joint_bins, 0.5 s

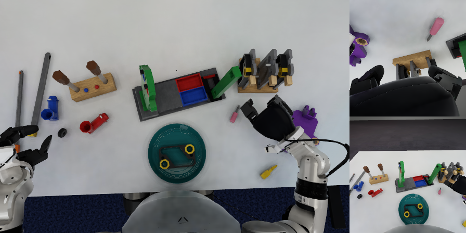R joints 6 -51 -13 -5 -93 -43 -28, 297 -252 79, 60 -21 -77, 38 92 5, 82, tips -18 32 125, -20 126 123, -48 41 56. L joints 36 70 33 -22 -67 52 32, 230 346 137, 64 -47 -61, 52 84 -11, 38, tips 10 53 125, 11 100 132, 47 35 55. Camera 155 15 692, 20 -1 -98, -3 -100 1

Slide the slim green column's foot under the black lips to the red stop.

128 128 128 128 128 128 128 239 128 128 128 128 128 128 128 128 128 126 127 107 163 148 118 126 120 128 128 128 128 128 128 128 128 128
